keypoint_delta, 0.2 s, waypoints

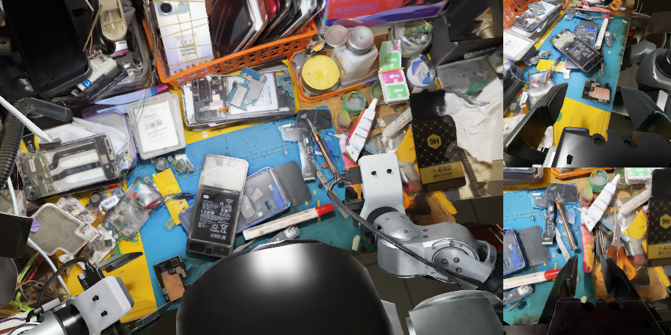R 171 670 93, -5 84 54, 99 0 10, 31. L -144 632 -45, 68 61 40, 51 0 -86, 76. Camera 707, 0 98 19, 100 0 0

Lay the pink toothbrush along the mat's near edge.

R499516499497499500506500500 L500500500502500496498500504
